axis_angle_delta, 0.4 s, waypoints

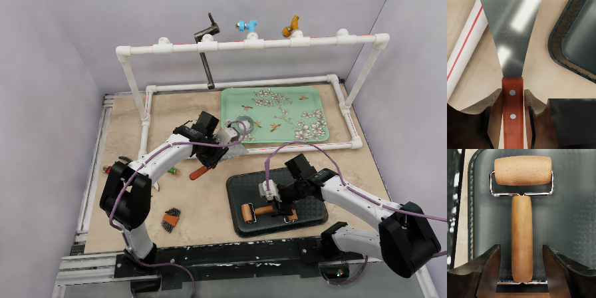R 144 -128 57, -9 71 -70, 99 11 -2, 45. L 319 66 97, 24 -38 -89, -84 -55 1, 22. Camera -155 42 971, 51 -2 -86, -7 -100 -2

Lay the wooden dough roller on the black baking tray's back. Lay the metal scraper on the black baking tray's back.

right position: 0.4 -2.0 3.7; rotation: -0.90 -0.04 -0.44 1.5; gripper: 4.6
left position: 0.0 0.0 -0.1; rotation: 0.85 -0.47 0.25 0.5; gripper: 0.0
